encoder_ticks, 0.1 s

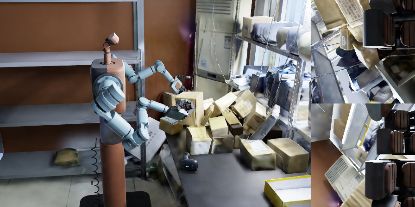R joints 131 -101 12 91 -28 -96 29, 476 -97 323, 40 60 70, -72 -27 64, 0, tips -72 -84 97, -68 -95 101, -40 -87 81, -14 -82 62, 5 -92 53. L joints -125 -44 -84 83 -37 -76 47, 634 510 233, 69 -64 34, 38 -7 -92, 146, tips -81 47 121, -117 209 88, -92 222 82, -12 83 62, 8 92 53. Torso joints 186. Base. Head 0 50. Camera 38 -1875 966, 12 93 -34, 99 -13 0
3533,899,2183,3081,1726,961,2374,0,-72,-84,97,-68,-95,101,-40,-87,81,-14,-82,62,5,-92,53,623,1544,1093,2987,1628,1181,2587,146,-81,47,121,-117,209,88,-92,222,82,-12,83,62,8,92,53,186,0,0,2048,2048,2617

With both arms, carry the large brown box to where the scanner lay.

3533,899,2183,3081,1727,961,2374,0,-71,-83,97,-67,-95,101,-40,-87,80,-14,-81,62,5,-92,53,544,1481,1200,2981,1605,1252,2685,146,-81,47,121,-118,210,88,-92,222,82,-12,83,62,8,92,53,186,0,0,2048,2048,2616
